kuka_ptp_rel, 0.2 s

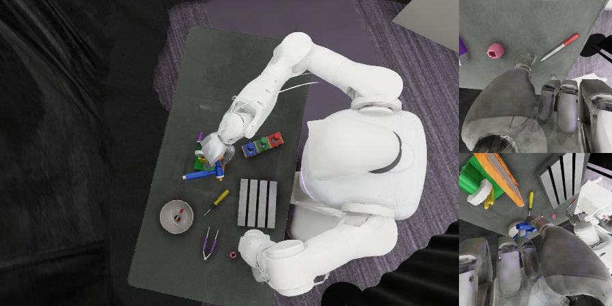R joints 87 -29 8 93 -82 32 -27, 466 43 208, -6 16 -98, -95 -31 1, 13, tips -47 -78 195, -46 -99 193, -28 -72 101, -7 -73 95, 13 -82 86. L joints 133 -22 -97 111 61 -49 -34, 248 393 45, -13 -12 -98, -66 75 0, 56, tips -54 58 198, -52 126 198, -26 75 101, -7 77 96, 12 80 85. Camera 393 244 1402, 3 -20 -98, -99 -14 0

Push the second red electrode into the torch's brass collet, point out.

R: GRIP(0.0)
L: PTP_REL {A1 -1.63, A2 -0.33, A3 0.41, A4 -1.03, A5 0.29, A6 -0.11, A7 0.77}
L: GRIP(19.0)
L: SET_thumb({thumb_x 4.7, thumb_y 10.1, thumb_z -2.3})
L: SET_index({index_x 4.3, index_y -13.2, index_z -2.3})
